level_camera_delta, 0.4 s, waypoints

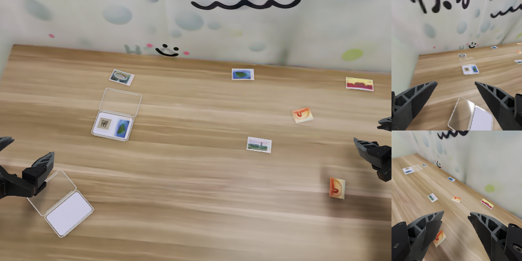R 310 654 298, -41 67 62, 80 -6 59, 52. L -296 670 277, 28 60 75, 94 -1 -35, 79. Camera 801, 0 91 43, 100 0 0

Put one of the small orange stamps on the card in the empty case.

R493504479492466492499
